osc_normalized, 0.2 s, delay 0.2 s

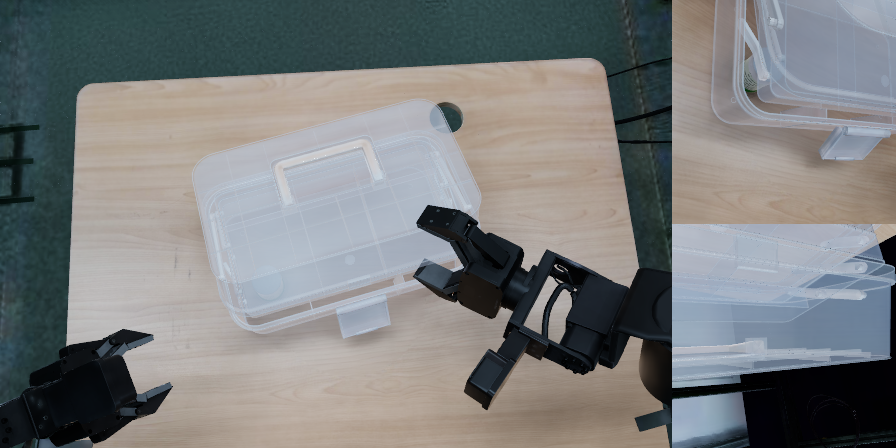R 331 -80 204, 53 82 -21, 30 5 95, 107. L 206 215 180, 32 -51 -80, -93 -33 -16, 49. Camera 149 11 965, 26 -1 -97, -5 -100 0

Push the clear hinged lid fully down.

[0.004, 0.006, 0.009, 0.035, -0.044, -0.005, -1.00, 0.000, 0.000, 0.000, 0.000, 0.000, 0.000, 0.05]
